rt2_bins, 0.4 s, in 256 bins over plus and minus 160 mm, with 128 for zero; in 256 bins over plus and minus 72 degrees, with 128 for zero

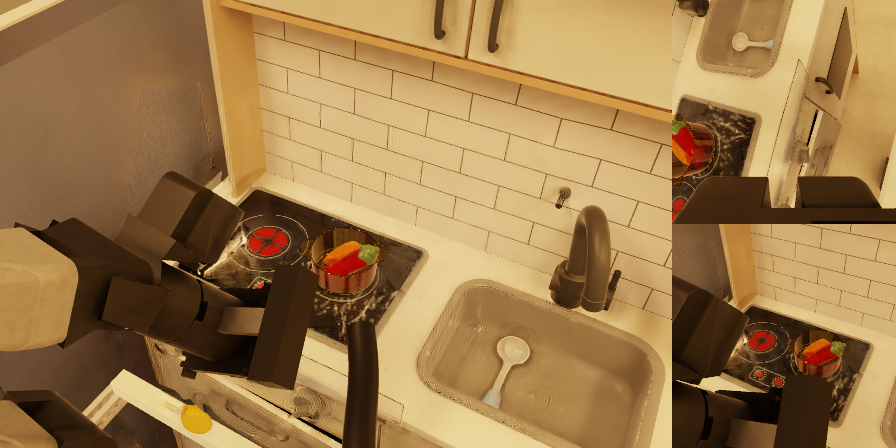R 213 -37 134, 50 -36 -79, -87 -26 -43, 0. Camera -87 -303 667, 64 37 -67, 50 -87 0

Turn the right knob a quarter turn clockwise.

0 127 128 127 127 129 128 255
